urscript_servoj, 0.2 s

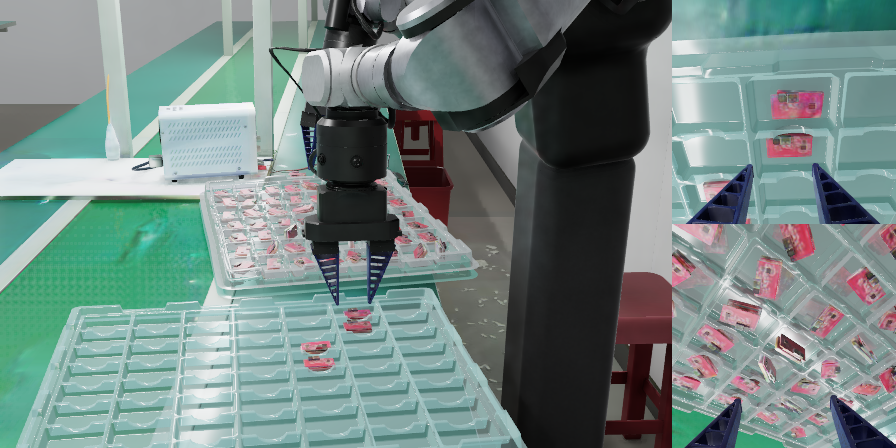R joints -26 -53 26 -129 -55 87 93, 315 -154 112, 16 20 -97, -80 60 -1, 58. L joints -49 56 -64 -117 56 86 101, 272 201 32, -1 5 -100, -99 -13 0, 41. Camera 283 1198 464, 1 -95 -32, -100 -1 0
servoj([-0.4499, -0.9190, 0.4605, -2.2568, -0.9596, 1.5157, 1.6179]) # right
rq_move(112) # right
servoj([-0.8479, 0.9826, -1.1127, -2.0446, 0.9804, 1.4992, 1.7594]) # left
rq_move(155) # left

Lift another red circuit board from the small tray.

rq_move(111) # right
servoj([-0.8418, 0.9744, -1.1190, -2.0301, 0.9691, 1.4891, 1.7645]) # left
rq_move(206) # left
